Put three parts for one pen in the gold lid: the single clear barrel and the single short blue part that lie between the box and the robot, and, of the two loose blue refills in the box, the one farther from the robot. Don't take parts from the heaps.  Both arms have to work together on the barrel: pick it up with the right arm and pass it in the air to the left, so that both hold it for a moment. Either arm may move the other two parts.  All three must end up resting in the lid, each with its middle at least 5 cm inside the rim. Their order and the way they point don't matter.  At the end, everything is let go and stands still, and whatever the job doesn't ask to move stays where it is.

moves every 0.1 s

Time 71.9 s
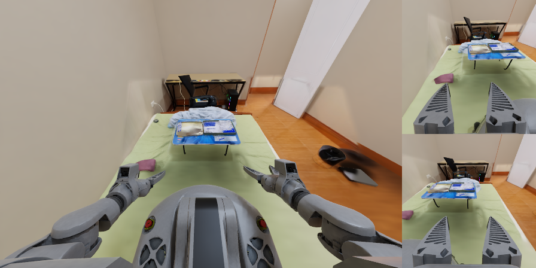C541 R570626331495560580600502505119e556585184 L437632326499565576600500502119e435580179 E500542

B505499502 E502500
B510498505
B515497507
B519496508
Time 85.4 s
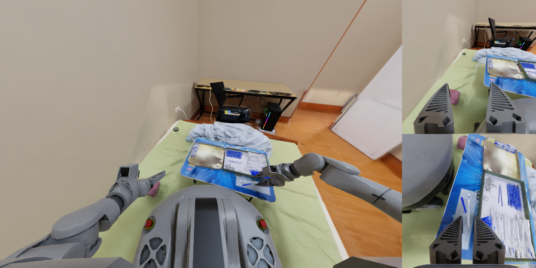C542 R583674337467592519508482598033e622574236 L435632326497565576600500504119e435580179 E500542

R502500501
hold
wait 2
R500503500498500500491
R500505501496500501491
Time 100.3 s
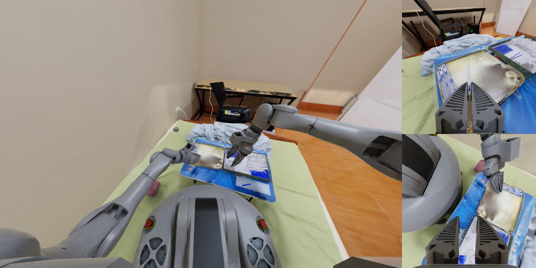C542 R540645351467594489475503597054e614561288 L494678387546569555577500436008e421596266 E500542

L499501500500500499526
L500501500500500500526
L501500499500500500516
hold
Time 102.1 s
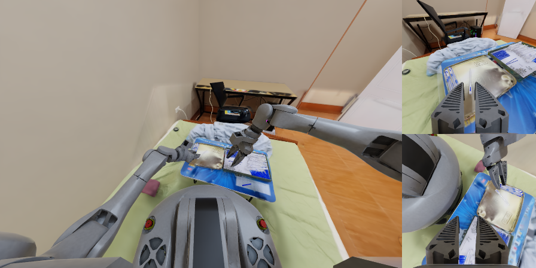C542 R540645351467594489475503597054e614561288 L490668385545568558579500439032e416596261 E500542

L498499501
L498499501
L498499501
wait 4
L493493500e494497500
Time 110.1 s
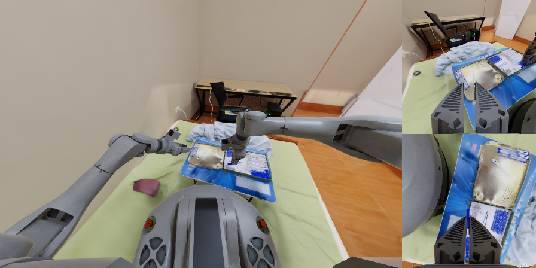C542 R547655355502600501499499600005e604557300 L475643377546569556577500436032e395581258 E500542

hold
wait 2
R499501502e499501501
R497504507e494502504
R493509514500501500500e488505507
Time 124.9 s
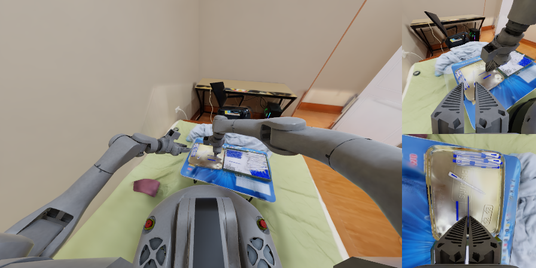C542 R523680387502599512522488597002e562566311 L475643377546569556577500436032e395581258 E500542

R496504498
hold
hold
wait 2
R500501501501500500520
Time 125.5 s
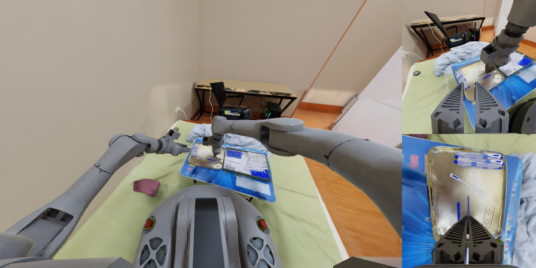C542 R523680387502599512522488597006e561567311 L475643377546569556577500436032e395581258 E500542

R500501501501500500520
R500501499500500500512
hold
hold
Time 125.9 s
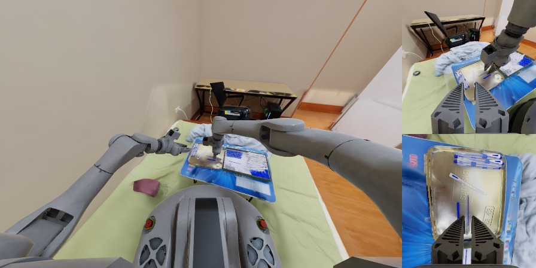C542 R523680387502599513522487597021e561566311 L475643377546569556577500436032e395581258 E500542

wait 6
R499496502e501497502
R494484504501500501500e507488507
R491468505503500502500e517477512
R493455503503500502500e525466515
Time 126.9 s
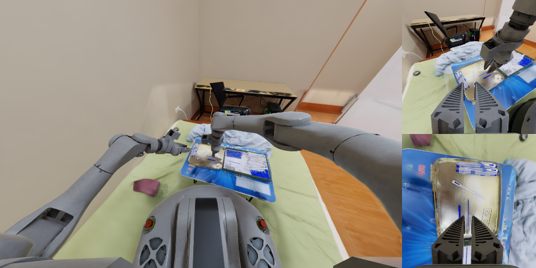C542 R520673386500599514523487596021e565561313 L475643377546569556577500436032e395581258 E500542

R500450494e528460515
R507450486e529457512
R513456479500500498500e527460508
R516465480499500497500e520467505
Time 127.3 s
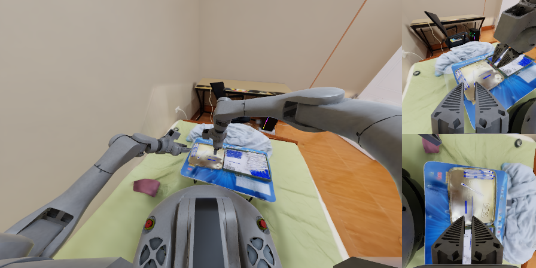C542 R522656378500599513523487597021e576547318 L475643377546569556577500436032e395581258 E500542

R512478487e512478503
R507490496e506490501
R503497500
hold
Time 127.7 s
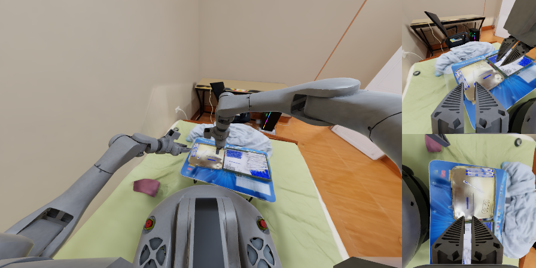C542 R524652376501599513523487597021e579542318 L475643377546569556577500436032e395581258 E500542

hold
hold
hold
hold
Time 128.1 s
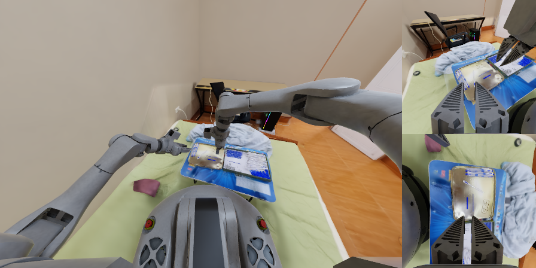C542 R524652376501599513523487597021e579542318 L475643377546569556577500436032e395581258 E500542

hold
hold
hold
hold
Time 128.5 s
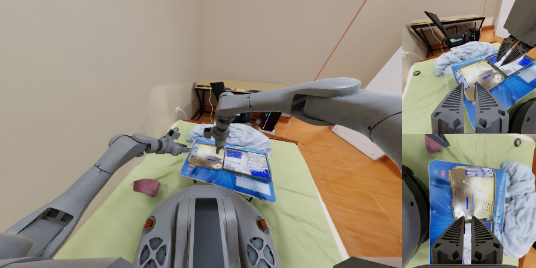C542 R524652376501599513523487597021e579542318 L475643377546569556577500436032e395581258 E500542

hold
hold
hold
hold
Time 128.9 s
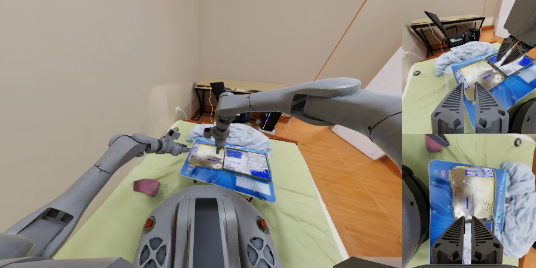C542 R524652376502599513523487597021e579542318 L475643377546569556577500436032e395581258 E500542

done
